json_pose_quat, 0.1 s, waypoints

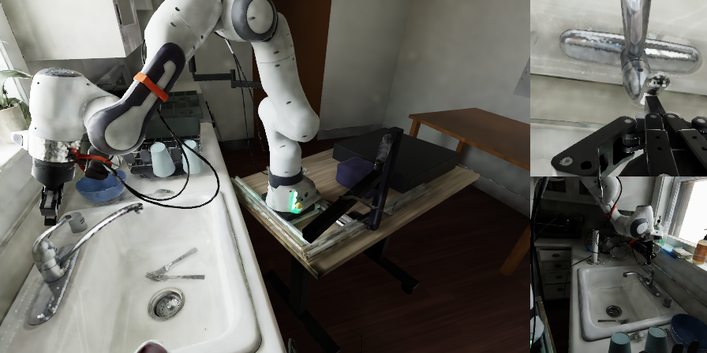R 680 -16 190, 36 -4 -93, 14 99 1, 0. Camera 541 676 605, -48 -71 -51, -83 56 0
{"arm": {"position": [0.680, -0.016, 0.190], "rotation": [0.185, 0.071, 0.980, -0.009], "gripper": 0.000}}

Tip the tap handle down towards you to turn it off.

{"arm": {"position": [0.668, -0.017, 0.186], "rotation": [0.175, 0.074, 0.982, -0.014]}}
